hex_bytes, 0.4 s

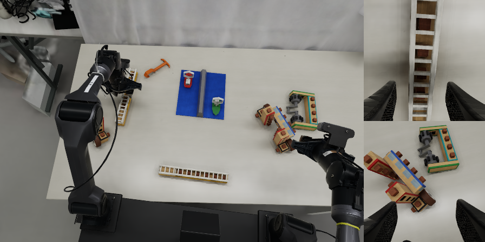R 415 720 242, 18 77 62, 96 0 -28, 62. L -216 881 496, 2 100 0, 99 -2 -13, 52. Camera 950, 2 92 39, 100 -2 0

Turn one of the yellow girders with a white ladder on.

8008008008008008005ED7DA8028417FF7DF7FF7AF
